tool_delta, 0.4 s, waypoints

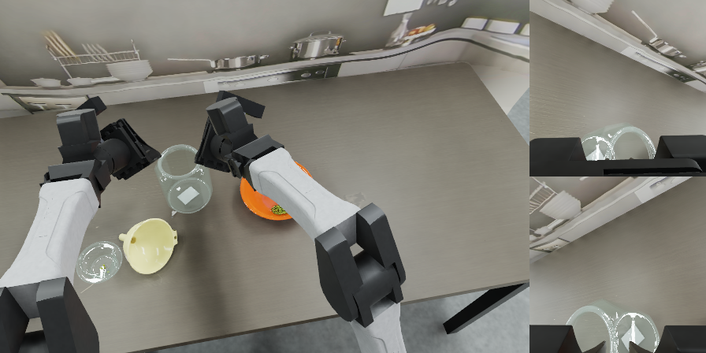R -135 679 524, -45 59 66, 84 54 9, 25. L -234 650 504, 21 55 81, 82 -55 17, 23. Camera 824, 0 82 58, 100 0 0

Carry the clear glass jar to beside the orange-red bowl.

R500497506502500500500 L484487520503496498499
